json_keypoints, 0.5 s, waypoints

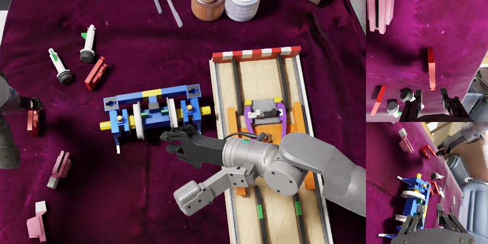R 380 53 221, 27 80 -54, 52 35 78, 23. L 482 385 86, 25 3 -97, -12 99 0, 34. Camera 126 13 1113, 32 2 -95, 6 -100 0
{"right": {"points": [347.5, -42.8, 285.5, 368.7, 45.3, 204.0, 390.9, 60.4, 237.4]}, "left": {"points": [451.2, 382.1, 201.8, 478.3, 412.1, 85.6, 484.8, 358.6, 85.8]}}

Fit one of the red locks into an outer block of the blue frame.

{"right": {"points": [350.7, -43.4, 289.1, 372.5, 44.5, 207.3, 394.9, 60.0, 241.9]}, "left": {"points": [450.7, 382.6, 200.7, 477.6, 413.1, 84.6, 484.1, 359.0, 84.7]}}
